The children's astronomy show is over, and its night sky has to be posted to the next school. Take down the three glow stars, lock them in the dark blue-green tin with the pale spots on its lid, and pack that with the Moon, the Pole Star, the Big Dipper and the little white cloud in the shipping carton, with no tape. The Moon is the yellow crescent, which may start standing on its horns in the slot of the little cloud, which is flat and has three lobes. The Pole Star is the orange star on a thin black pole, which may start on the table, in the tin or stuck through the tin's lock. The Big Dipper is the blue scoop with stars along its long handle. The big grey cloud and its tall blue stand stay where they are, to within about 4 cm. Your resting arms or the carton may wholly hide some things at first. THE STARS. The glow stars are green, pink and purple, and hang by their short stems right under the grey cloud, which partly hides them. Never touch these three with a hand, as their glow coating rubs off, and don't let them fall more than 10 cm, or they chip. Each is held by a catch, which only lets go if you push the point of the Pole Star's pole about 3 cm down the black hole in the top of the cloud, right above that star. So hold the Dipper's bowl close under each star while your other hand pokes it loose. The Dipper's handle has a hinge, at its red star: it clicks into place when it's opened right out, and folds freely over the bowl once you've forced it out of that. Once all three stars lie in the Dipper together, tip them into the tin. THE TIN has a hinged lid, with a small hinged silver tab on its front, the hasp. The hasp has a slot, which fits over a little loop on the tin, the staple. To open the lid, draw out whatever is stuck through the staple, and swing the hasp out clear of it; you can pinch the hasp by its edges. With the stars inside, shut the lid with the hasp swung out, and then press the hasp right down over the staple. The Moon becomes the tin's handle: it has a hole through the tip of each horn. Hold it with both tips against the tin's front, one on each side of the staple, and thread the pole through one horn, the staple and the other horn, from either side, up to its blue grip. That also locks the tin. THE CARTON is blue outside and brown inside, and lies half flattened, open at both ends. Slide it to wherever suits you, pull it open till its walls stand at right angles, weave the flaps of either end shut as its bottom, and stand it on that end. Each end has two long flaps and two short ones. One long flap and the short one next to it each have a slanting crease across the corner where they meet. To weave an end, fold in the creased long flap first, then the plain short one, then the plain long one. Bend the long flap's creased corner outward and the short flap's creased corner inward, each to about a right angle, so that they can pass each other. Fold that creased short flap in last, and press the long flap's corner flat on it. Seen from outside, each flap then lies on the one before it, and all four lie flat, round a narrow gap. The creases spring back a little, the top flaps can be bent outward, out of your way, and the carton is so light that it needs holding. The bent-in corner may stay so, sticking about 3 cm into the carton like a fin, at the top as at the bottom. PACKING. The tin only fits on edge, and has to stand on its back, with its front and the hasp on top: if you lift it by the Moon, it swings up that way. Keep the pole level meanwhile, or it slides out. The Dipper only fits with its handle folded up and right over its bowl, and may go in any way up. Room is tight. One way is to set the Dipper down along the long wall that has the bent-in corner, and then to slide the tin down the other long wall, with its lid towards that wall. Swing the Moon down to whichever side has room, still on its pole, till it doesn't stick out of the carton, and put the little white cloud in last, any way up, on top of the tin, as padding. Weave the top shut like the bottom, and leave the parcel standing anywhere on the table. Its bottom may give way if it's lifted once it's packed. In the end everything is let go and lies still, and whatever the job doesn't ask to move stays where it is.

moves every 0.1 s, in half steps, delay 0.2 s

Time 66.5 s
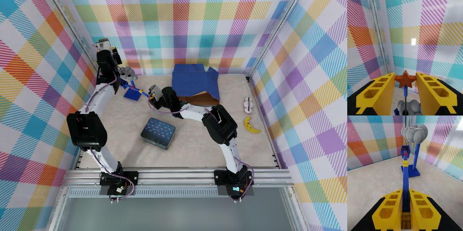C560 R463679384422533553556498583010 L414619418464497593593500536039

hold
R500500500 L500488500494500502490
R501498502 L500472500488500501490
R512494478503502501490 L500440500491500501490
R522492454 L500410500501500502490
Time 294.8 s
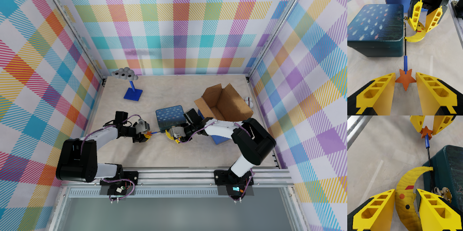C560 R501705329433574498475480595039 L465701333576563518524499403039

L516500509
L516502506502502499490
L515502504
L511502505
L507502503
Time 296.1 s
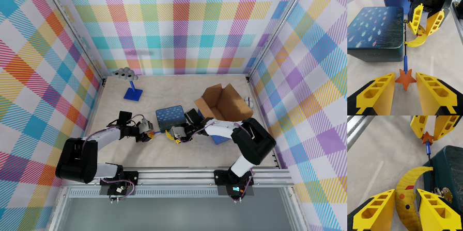C560 R502705329432573497475480595039 L468701334576563519524500403039

hold
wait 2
L505498504
L509498506500498500490
L513498508
L513496508
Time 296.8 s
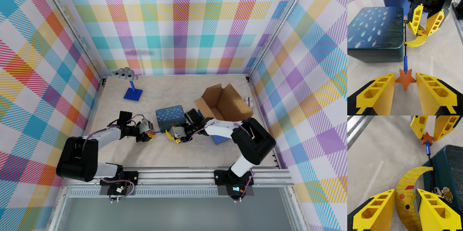C560 R502705329432573497475480595039 L469702334576562518523499403039

L514498507
L513498506
L509498506
L505498504
L502498503
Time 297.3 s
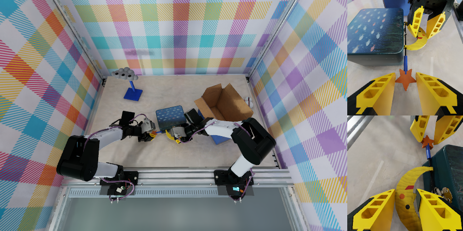C560 R502705329432573497475480595039 L471702335576562518524499403039

L501498504
L501498504
L501498504
L501498504
L499498503
L499498503
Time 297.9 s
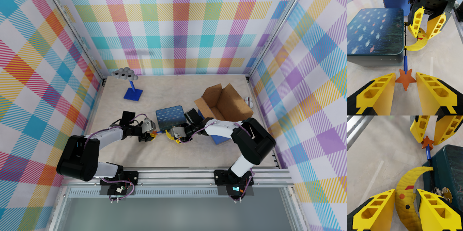C560 R502705329432573497475480595039 L472702335576562518524499403039

L499498503
L499498503
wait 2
L504498507
L509496511
L509496511
L512496511
L517498510
L517498508
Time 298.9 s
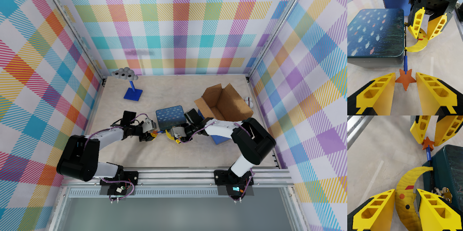C560 R502705329432573497475480595039 L473702335576562519524499403039

L519498507
L513500506
L506500506
L502500503
hold
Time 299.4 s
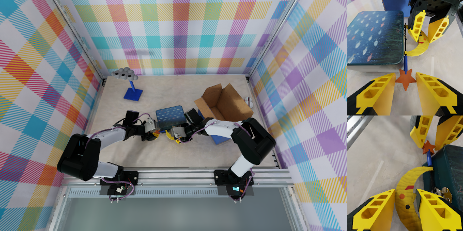C560 R502705329432573497475480595039 L476701336576563519524500403039

hold
hold
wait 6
L499498503500502500516
L499498503500502500516
L500498500500502500514
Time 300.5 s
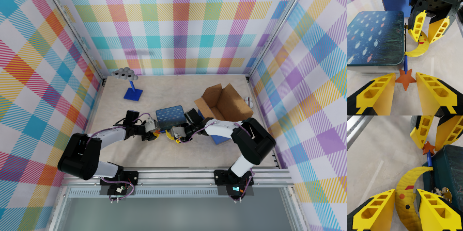C560 R502705329432573497475480595039 L476702336576562519524499403039

L500500493
L499502491
L500502493
L500502493
L500502493
L498502494
L498500494
L498500494
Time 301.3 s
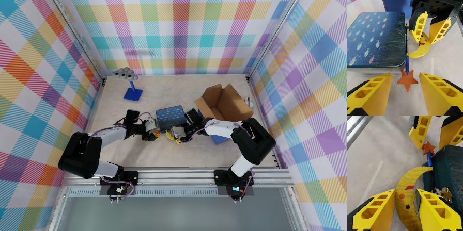C560 R502705329432573497475480595039 L476701337576562519524500403054

L499500496
hold
hold
L502498496
hold
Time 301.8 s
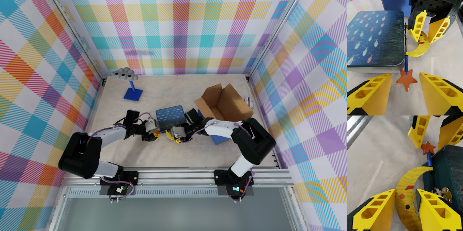C560 R502705329432573497475480595039 L476702336576563518524500403054

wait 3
L478490481494502499500
L455480465490504499500
L436472451488506501500
L447478454488508501500
R500500500497502499490 L449472471490498499500
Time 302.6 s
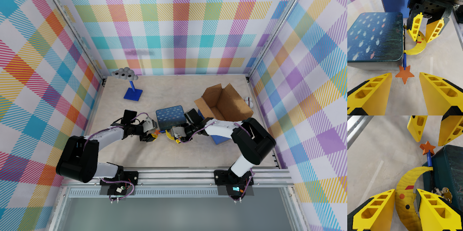C560 R502705329432573497475480595039 L471698334576562518524498403054

R502502499 L446460491493488497500
R502502499496504498490 L437446511501478497500
R502488496492510498490 L436436519502472496500
R503474493488518496490 L435438517501468497500
R503472493489518498490 L448452513498472497500
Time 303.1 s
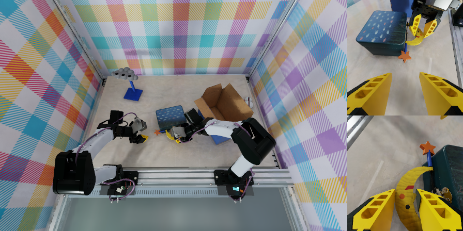C560 R502705329432573497476481595039 L458692332574562525535497406054

R498456497491522497490 L444450506498468497500
R494448499491524497490 L438446501497464495500
R490434507489524495490 L427436496498456494500
R485420520491522497490 L428432490497454492500
R482414531489518498490 L432436485499454491500
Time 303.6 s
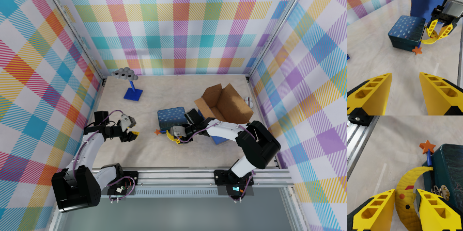C560 R502700326433574496485492599039 L445683334566561544556499417054

R486416533485514496490 L434438481500454493500
R490422536482512495490 L457454490499470496500
R491430537478508496490 L477468498501484497500
R493450541471508496490 L493482504498496497500
R495462542467506493490 L496488505
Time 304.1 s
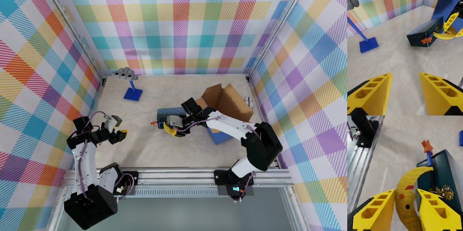C560 R498683332432573497492497600039 L434674331553558561575501434054

R492462539465508495490 L497488507
R491454537466508496490 L496486508
R491442530467512498490 L496486508
R491430523470516498490 L496486508
R490416507476520500490 L497486507
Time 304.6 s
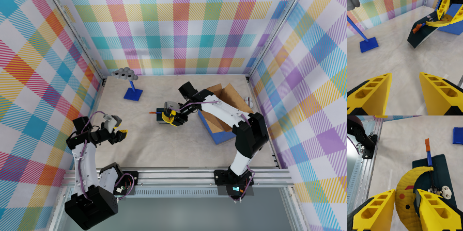C560 R495673343434574488499515599039 L434673331553558561575501434054

R491408497481524501490 L498494504
R493424490486522500490
R494424484490524499490
R494414477493526500490
R494408477498524501490
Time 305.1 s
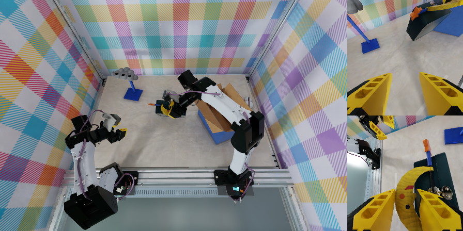C560 R494661345433573488511525596039 L433672331553558562575500434054

R499390477504528502490
R507378481508534502490
R508386487510534501490
R517388489512538499490
R523392492512544499490
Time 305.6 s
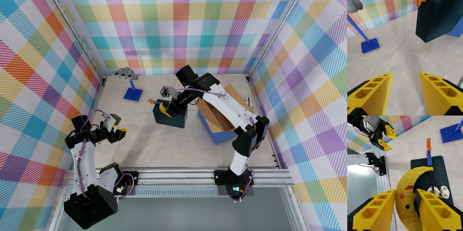C560 R492648340432573493525532592039 L433672331553558562576500435054

R526406492510542501490
R536402493513548501490
R543396495514552503490
R536414503517542503490
R550416510518546505490
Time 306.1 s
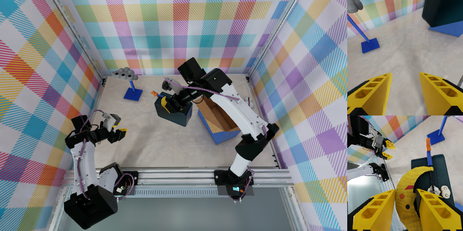C560 R495632336435575509547531583039 L433672331553558562576500435054

R563424515518550505490
R582428522519556504490
R594428526521558505490
R577438525521544505490
R583456531518542505490
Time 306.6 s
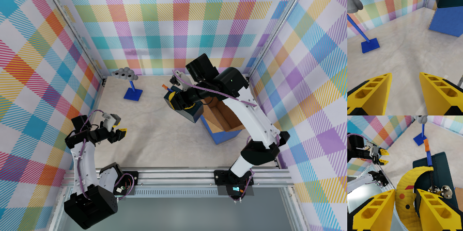C560 R505622335439575526565529570039 L433672331553558562576500435054

R587474533514540500490
R576482534513536498490
R583480531516532499490
R588480527517528500490
R572482524517522500490
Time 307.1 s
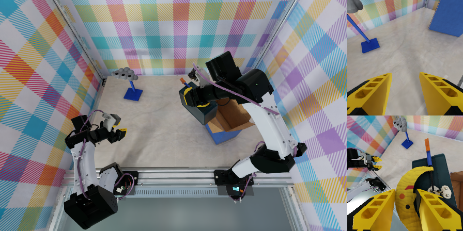C560 R518619337444574537576529558039 L433672331553558562576500435054

R571480520517518500490
R572482517517512500490
R587490519516512499490
R594490519518512498490
R583490516518506498490
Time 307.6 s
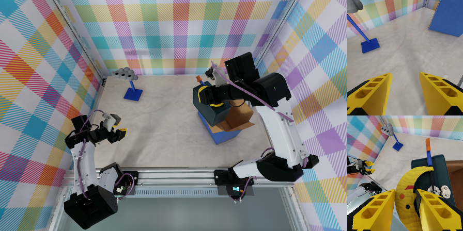C560 R533619339450574545584529546039 L433672331553558562576500435054

R571490515518502498490
R543490514515498497490
R532494515515494497490
R527494515515492497490
R528494517515494497490
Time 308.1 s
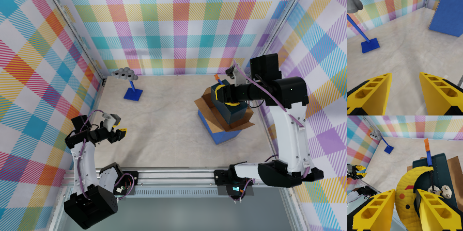C560 R549621342454573550588529539039 L433672331553558562576500435054

R529492519515496497490
R523490516514496496490
R520492515514498496490
R518494517511500495490
R517496518511500495490
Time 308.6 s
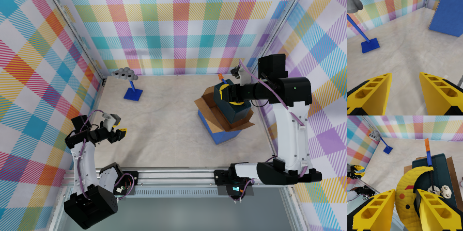C560 R554622343454572551588529539039 L433672331553558562576500435054

R519496518509500496490
R517498518509500496490
R513496515509500496490
R508496516509498496490
R506494516509498496490
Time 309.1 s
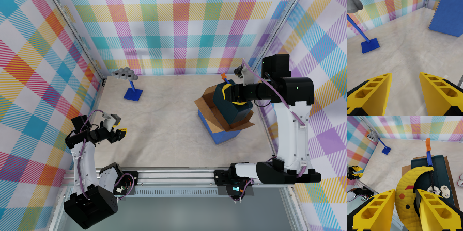C560 R557622344455572552588528537039 L433672331553558562576500435054

R506494516509498496490
R503494515509498496490
R503494515509498496490
R503494515509498496490
R503494515508498497490
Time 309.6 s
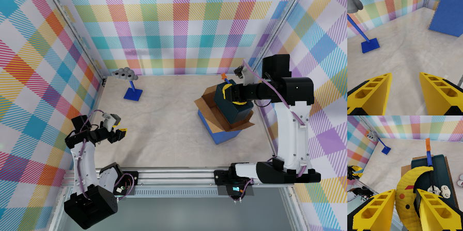C560 R557622344455572552588528538039 L433672331553558562576500435054

R504494514508500497490
R503494512506500498490
R502496511
R502498506
R501500504
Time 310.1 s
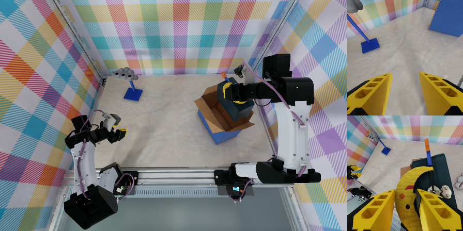C560 R558621345455571554588526540039 L433672331553558562576500435054

hold
hold
hold
hold
hold
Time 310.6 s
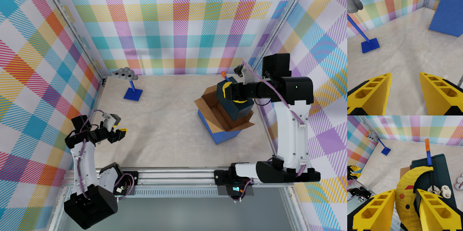C560 R558622346455571554588526540039 L433672331553558562576500435054

hold
hold
hold
hold
hold
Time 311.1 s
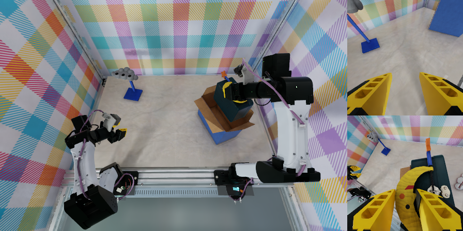C560 R558622346455571554588526540039 L433672331553558562576500435054

hold
hold
hold
hold
hold
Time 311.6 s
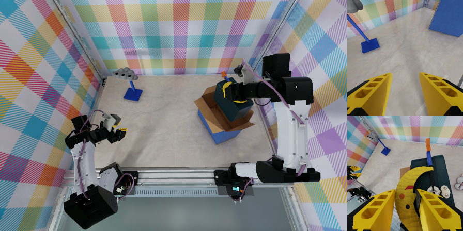C560 R558622346455571554588526540039 L433672331553558562576500435054

hold
hold
hold
hold
hold
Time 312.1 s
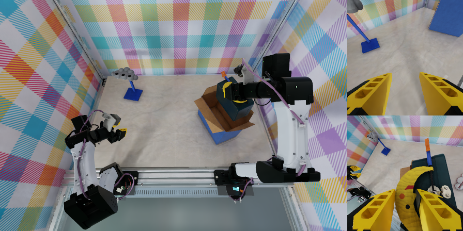C560 R558622346455571554588526540039 L433672331553558562576500435054

hold
hold
hold
hold
hold
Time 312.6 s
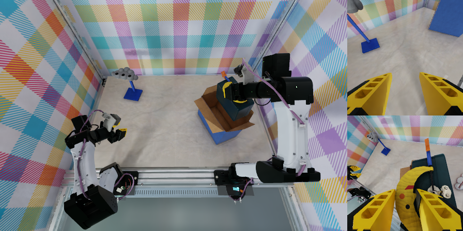C560 R558622346455571554588525540039 L433672331553558562576500435054

hold
hold
hold
hold
hold
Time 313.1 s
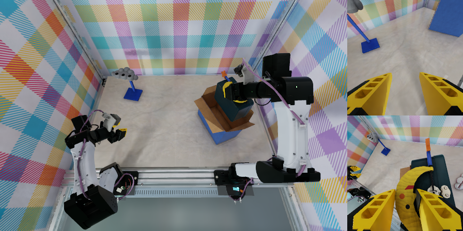C560 R558621346455571554588525540039 L433672331553558562576500435054

hold
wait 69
R502514506506500501490
R502528513508500502490
R503546512508500502490
R503546512511500502490
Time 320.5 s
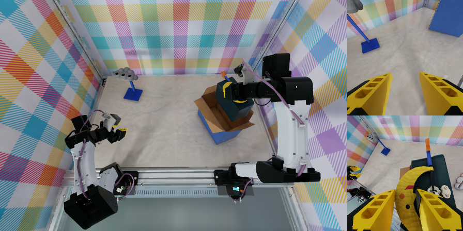C560 R558623346455571554588526539039 L433672331553558562576500435054

R506542516514498503490
R507540517514496507490
R509542518513496508490
R507544517512494511490
R504542514512492511490
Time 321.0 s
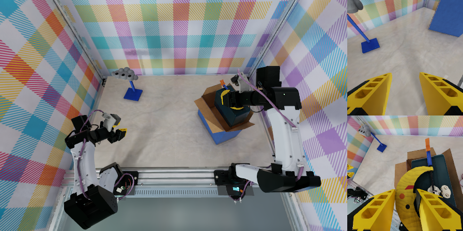C560 R560637347456573552589528536039 L433672331553558562576500435054

R503538512514490510490
R505534511514490510490
R505532511514490510490
R505534511513492508490
R504534509513492508490
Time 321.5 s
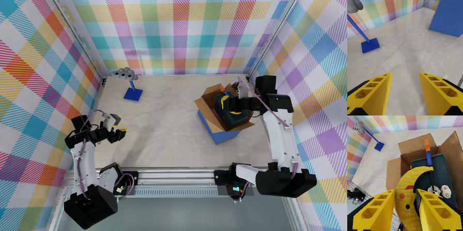C560 R563648348453572551588533534039 L433672331553558562576500435054

R500534507513492506490
R499530506513492506490
R497528502514492503490
R497528502514494503490
R497530502516494502490
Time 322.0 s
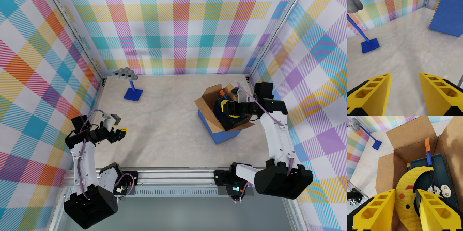C560 R565658349451572550587535534039 L433672331553558562576500435054

R498532504516494499490
R499532506517494496490
R500534507519496492490
R502536506518496488490
R504534507518498483490
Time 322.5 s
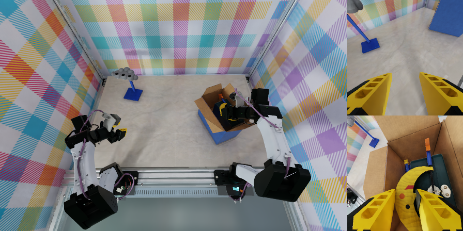C560 R566666349452571551587534535039 L433672331553558562576500435054

R506522508516498484490
R504518509518496481490
R504516507517496479490
R503516505517498479490
R501516502515498483490
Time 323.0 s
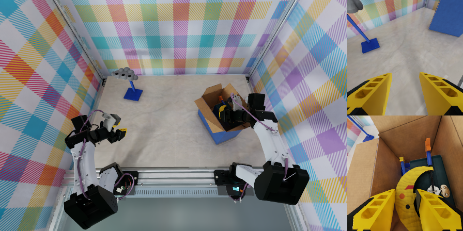C560 R566672349457572554590526536039 L433672331553558562576500435054

R500516500513496484490
R499518498512496485490
R497520495510496486490
R499520496507496488490
R501518494503498491490
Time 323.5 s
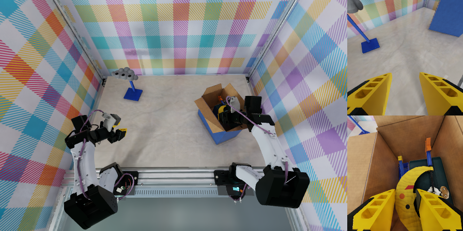C560 R566674349461572557591519538039 L433672331553558562576500435054

R502516496503498493490
R502516496503498493490
R502514496503498493490
R502516496503498493490
R501512494
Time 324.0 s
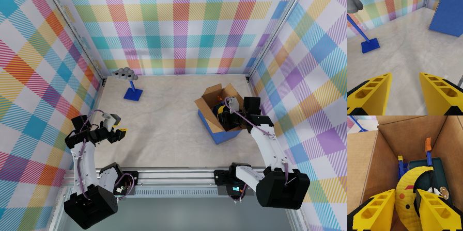C560 R566675349462572558591516539039 L433672331553558562576500435054

R501512494
R499512496
R499510496
R499510496
R499510496
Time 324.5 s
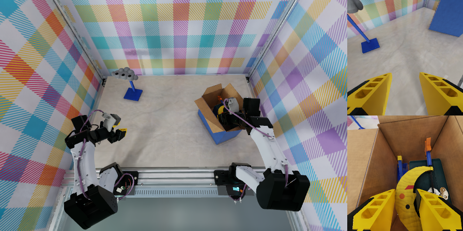C560 R566675349464572560591512540039 L433672331553558562576500435054

R499510496
R499510496
R499510496
R499510496
R499510496
R499508496
R499508496
R499508496
R499508496
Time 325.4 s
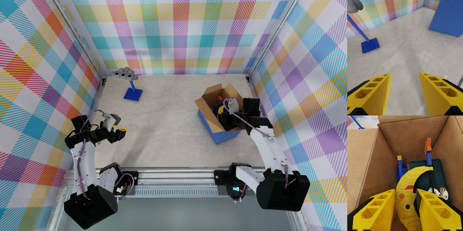C560 R566675350464571560591512540039 L433672331553558562576500435054

R499508496
R499508496
R499508496
R499508496
R499508496
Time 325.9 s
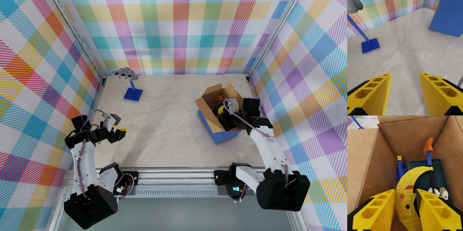C560 R566675350464571560591512540039 L433672331553558562576500435054

R499508496
R499508496
R499508496
R498508494496500501514
R497506495497500502512
R499506496497500502511
